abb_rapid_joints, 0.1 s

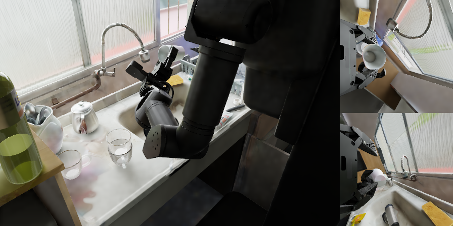R joints 9 -31 -8 -115 -154 38 -41, 434 -127 432, 56 80 -21, -34 -1 -94, 94. L joints -3 23 -28 -99 72 10 -34, 446 -47 398, 50 -81 31, -65 -11 75, 74. Camera -278 683 817, 57 -58 -58, -71 -70 0
T_ROB_R: MoveAbsJ [8.6,-30.8,-8.0,-114.6,-154.1,37.9,-41.3], vmax, fine, tool0;
T_ROB_R: g_MoveTo 93.6;
T_ROB_L: MoveAbsJ [-3.0,22.9,-28.0,-99.3,71.9,10.3,-33.9], vmax, fine, tool0;
T_ROB_L: g_MoveTo 73.6;

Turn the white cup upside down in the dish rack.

T_ROB_R: g_MoveTo 94.2;
T_ROB_L: MoveAbsJ [1.5,20.5,-25.8,-103.1,76.2,7.4,-32.4], vmax, fine, tool0;
T_ROB_L: g_MoveTo 32.3;
